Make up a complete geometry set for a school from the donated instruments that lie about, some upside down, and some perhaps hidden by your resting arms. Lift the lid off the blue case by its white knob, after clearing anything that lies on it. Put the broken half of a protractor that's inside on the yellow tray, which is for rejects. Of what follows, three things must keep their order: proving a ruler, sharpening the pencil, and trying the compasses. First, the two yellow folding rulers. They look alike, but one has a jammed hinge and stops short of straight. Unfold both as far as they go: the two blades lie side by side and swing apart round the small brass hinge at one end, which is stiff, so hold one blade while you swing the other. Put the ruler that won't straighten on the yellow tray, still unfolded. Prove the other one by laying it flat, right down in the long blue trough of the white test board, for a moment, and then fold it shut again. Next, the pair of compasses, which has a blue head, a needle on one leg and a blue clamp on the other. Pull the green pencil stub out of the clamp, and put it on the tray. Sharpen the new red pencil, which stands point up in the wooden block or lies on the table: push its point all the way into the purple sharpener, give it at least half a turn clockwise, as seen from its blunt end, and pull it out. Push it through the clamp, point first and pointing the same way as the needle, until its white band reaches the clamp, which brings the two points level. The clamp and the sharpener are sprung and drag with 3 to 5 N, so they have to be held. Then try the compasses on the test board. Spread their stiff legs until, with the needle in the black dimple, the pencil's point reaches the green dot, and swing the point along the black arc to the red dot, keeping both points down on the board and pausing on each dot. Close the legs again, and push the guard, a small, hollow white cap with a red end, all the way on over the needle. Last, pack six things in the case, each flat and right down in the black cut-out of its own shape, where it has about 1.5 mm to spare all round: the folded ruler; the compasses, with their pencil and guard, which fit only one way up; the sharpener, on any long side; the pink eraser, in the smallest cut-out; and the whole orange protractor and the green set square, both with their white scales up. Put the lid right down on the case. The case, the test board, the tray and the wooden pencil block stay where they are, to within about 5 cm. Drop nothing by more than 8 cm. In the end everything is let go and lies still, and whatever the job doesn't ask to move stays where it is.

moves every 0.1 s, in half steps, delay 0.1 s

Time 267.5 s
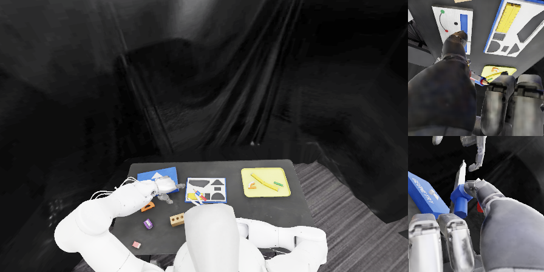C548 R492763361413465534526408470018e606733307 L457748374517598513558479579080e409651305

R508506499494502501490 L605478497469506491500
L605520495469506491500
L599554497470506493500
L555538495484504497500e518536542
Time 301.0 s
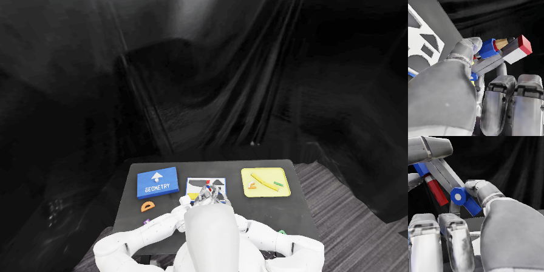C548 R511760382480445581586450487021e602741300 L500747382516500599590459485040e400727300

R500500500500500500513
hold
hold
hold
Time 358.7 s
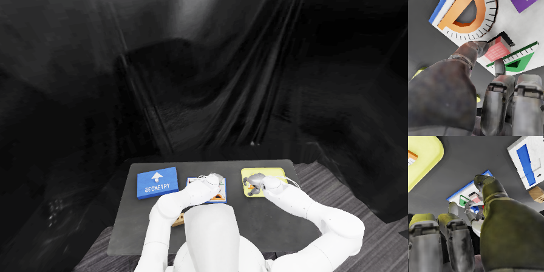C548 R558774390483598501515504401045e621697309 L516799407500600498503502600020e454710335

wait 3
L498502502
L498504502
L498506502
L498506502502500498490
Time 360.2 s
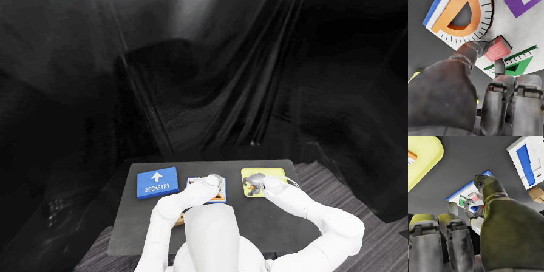C548 R558774390483598501515504401045e621697309 L515801407501600500503500600020e454713334

hold
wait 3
L500498500500500500515
L500496500500500500515
L498496500500500500511
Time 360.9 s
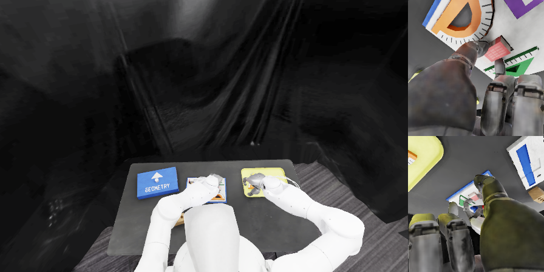C548 R558774390483598501515504401045e621697309 L515801407501600500503500600023e454713334

hold
hold
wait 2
L500486500500498500509
L500472500500498500509
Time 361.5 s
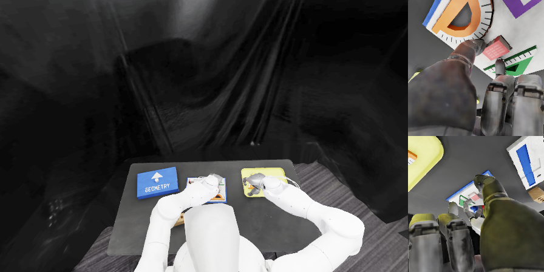C548 R558774390483598501515504401045e621697309 L515800407501600500503500600030e453712335

L471460505500498502505
L443454509
L408468516500494504500
L384486518500492504500
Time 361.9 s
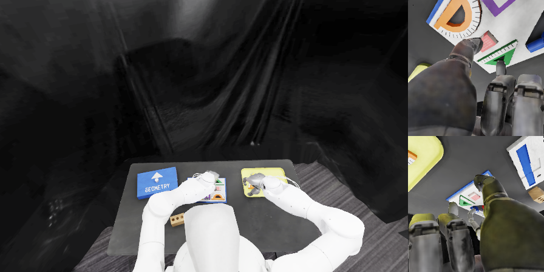C548 R558774390483598501515504401045e621697309 L507793408500600499501501600036e444707336

L376492519500492504500
L376490519500492504500
L378490517500492504500e449464489
L378490517499492506500e457464488
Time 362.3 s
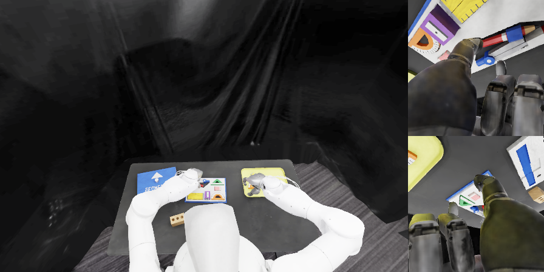C548 R558774390483598501515504401045e621697309 L480790412497600499495501600036e430702333

L378486517502492504500
L376490517500492504500
L378490517500492504500
L378490515500492504500
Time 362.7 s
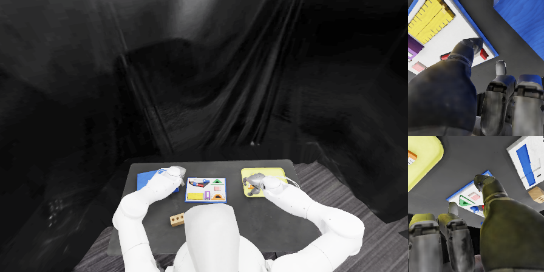C548 R558774390483598501515504401045e621697309 L454788416493600498489501599036e421697330

L378492515499492506500
L378492517499492506500e489492493
L380490517500492504500e494496497
L382488517502494504500
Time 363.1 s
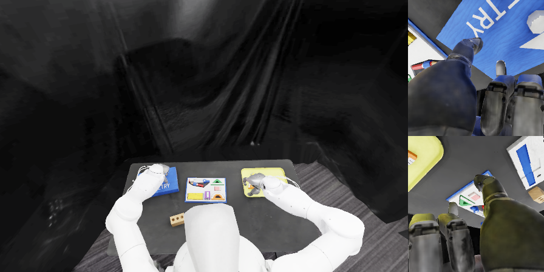C548 R558774390483598501515504401046e621697309 L427786420490599497483501599036e416696328

L433496506
L486500499
hold
hold
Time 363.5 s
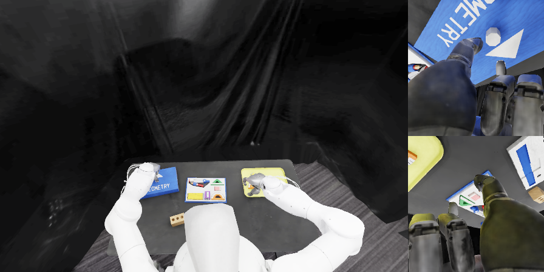C548 R558774390483598501515504401046e621697309 L415785421488599498481500598036e415698327

hold
L498516498
L497530494500498500500
L499536494
L498532498
L500524498
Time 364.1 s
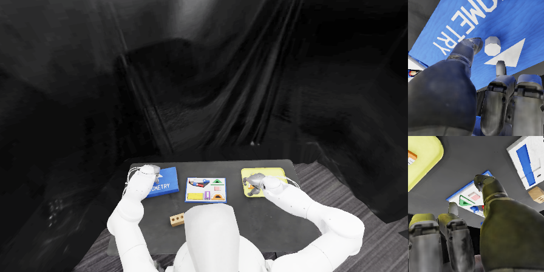C548 R558774390483598501515504401046e621697309 L414791420488599498480500598036e417701328

L498516500
L500510500
L500508500
hold
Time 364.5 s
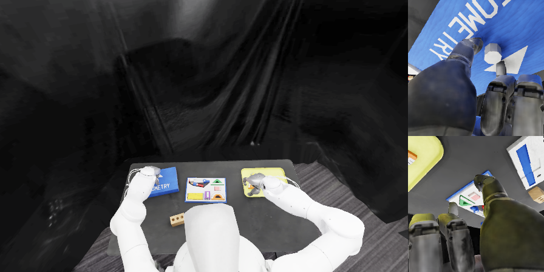C548 R558774390483598501515504401046e621697309 L414794420488599498480500598036e418704328

hold
hold
hold
L502500500500500500462
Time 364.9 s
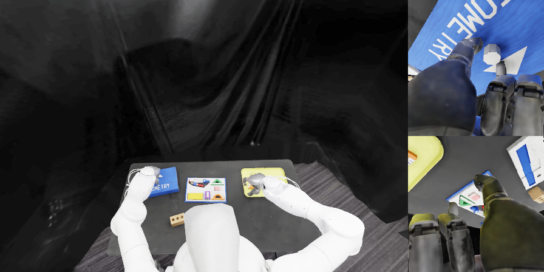C548 R558774390483598501515504401046e621697309 L414794420488599498480500598036e418704328

L502500500500500500462
L500500500500500500484
L500500500500500500484
L500500500500500500484
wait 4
L500480500
L500462500
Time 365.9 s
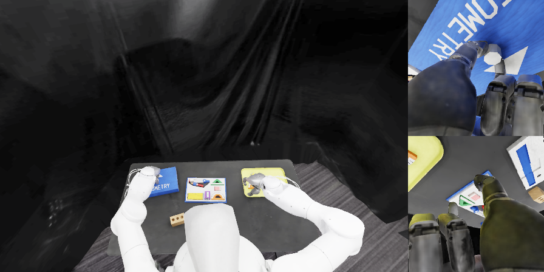C548 R558774390483598501515504401046e621697309 L414794420488599497480500598019e418703328

L510444501
L526438496500502500490
L565458492500506500490
L602482485502508500490
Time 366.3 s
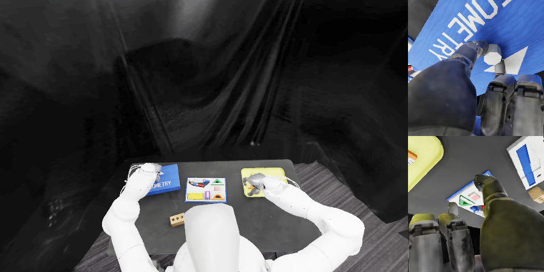C548 R558774390483598501515504401046e621697309 L420784419488599497482501598019e414694327

L614490482502510500490
L614488484500508500490e531470517
L614488484500508500490e538472520
L614488486502510500490
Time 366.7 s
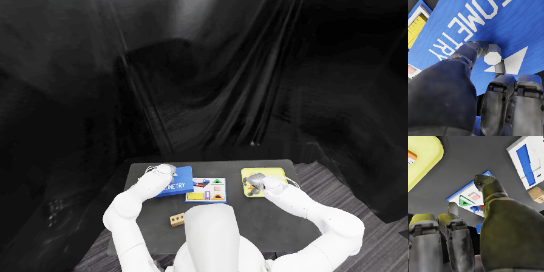C548 R558774390483598501515504401046e621697309 L445781415488599498488501599019e418688329

L614490484500510500490
L616488484500510500490
L616490482502510500490
L616490482502510500490e564484520
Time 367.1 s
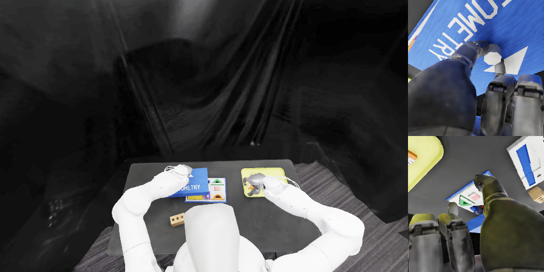C548 R558774390483598501515504401046e621697309 L470779411488599499496500600019e427686333

L616490482500508500490e573484519
L614488484500508502490
L571514490500506502490
L533538495
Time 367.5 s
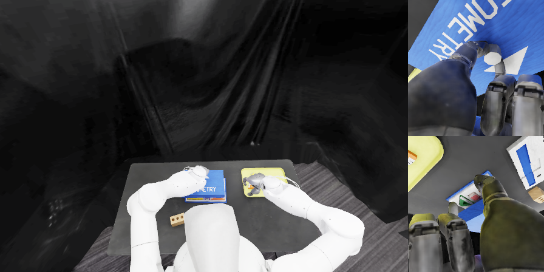C548 R558774390483598501515504401046e621697309 L493778407488599500502501600019e440685336

L510526499
L502504500
hold
hold
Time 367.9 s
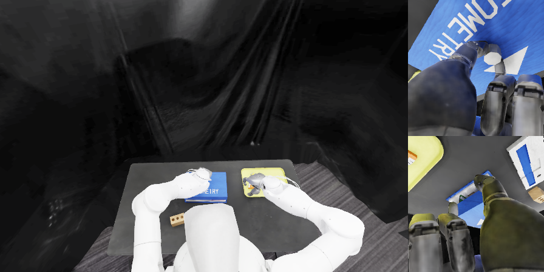C548 R558774390483598501515504401046e621697309 L496783407488599499503501600019e443688337

L500508504
L500516504
L500518500502502498490
L500514502
L500514502
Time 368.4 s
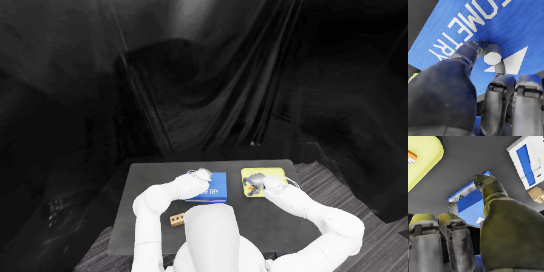C548 R558774390483598501515504401046e621697309 L496786407488599501503500600019e443690337

L500512502
L500508502
L500508502
L500510500
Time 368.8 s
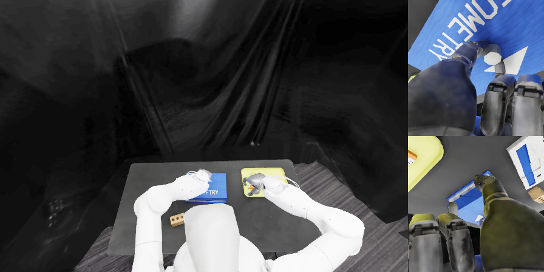C548 R558774390483598501515504401046e621697309 L496788407488599501503500600019e444691337

L500510500
L500508500
L500506500
L500506502
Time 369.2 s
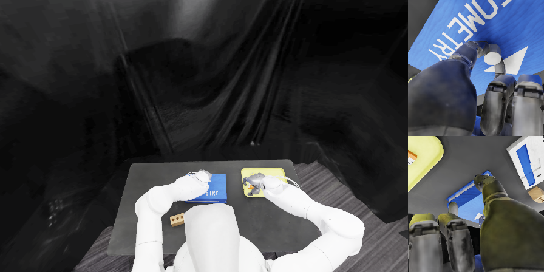C548 R558774390483598501515504401046e621697309 L496790407488599501503500600019e444693337

L500506502
L502506500
L502506500
L500508500
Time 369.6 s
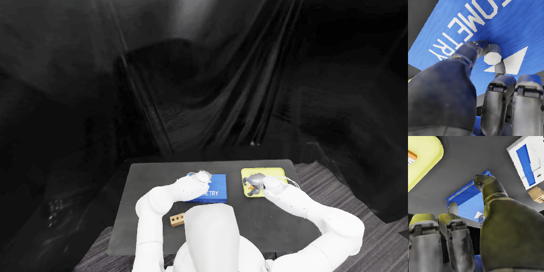C548 R558774390483598501515504401046e621697309 L496791407488599501503500600019e445694337

L500506500
L500504500
L500504502
L500506502
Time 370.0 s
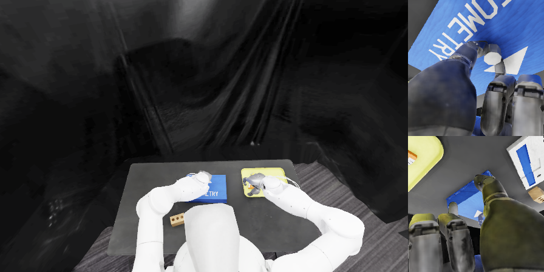C548 R558774390483598501515504401046e621697309 L496793407488599501503500600019e445695337

L500504500
hold
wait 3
L500500502500500500519
L500500502500500500519
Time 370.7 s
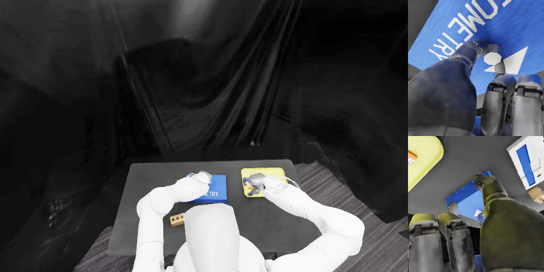C548 R558774390483598501515504401046e621697309 L496793407489599501503500600020e446696337

L500500500500500500513
hold
hold
hold
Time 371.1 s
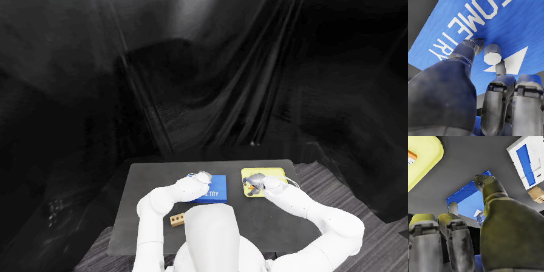C548 R558774390483598501515504401046e621697309 L496793407489599501503500600032e446696337

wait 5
L502488500500500500536
L502474500500500500536
L489442487500500500516
L476418472
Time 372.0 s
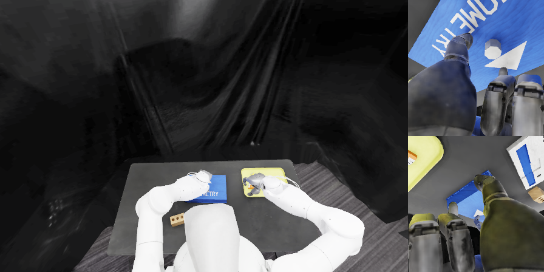C548 R558774390483598501515504401046e621697309 L496789407488599501504500600066e443692337

L457408460
L443408447
L463448471e470436477
L490488495e507474495
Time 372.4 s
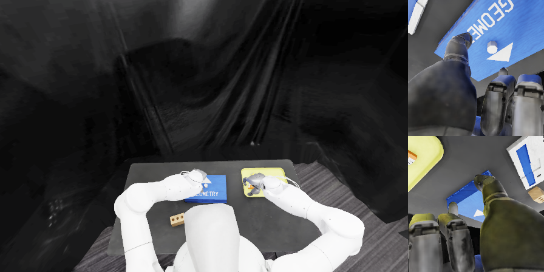C548 R558774390483598501515504401046e621697309 L488772398488599501504500600067e431677332

hold
hold
hold
hold
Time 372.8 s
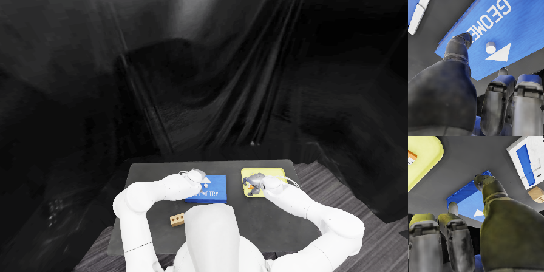C548 R558774390483598501515504401046e621697309 L487770397488599501503500600067e431673332

hold
hold
hold
hold
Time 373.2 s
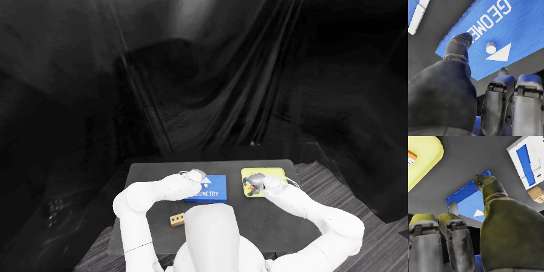C548 R558774390483598501515504401046e621697309 L487770397488599501503500600067e431673332

hold
hold
hold
hold
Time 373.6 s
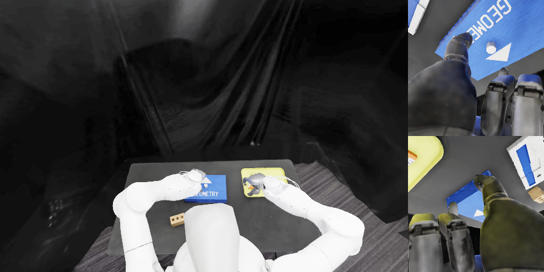C548 R558774390483598501515504401046e621697309 L487770397488599501503500600067e431673332

hold
hold
hold
hold
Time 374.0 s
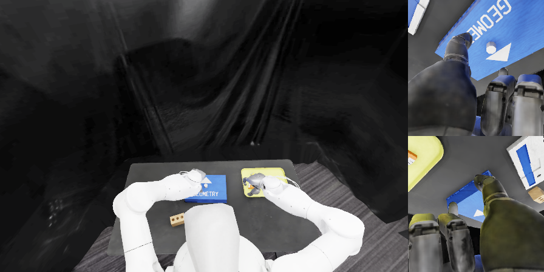C548 R558774390483598501515504401046e621697309 L487770397488599501503500600067e431673332

done
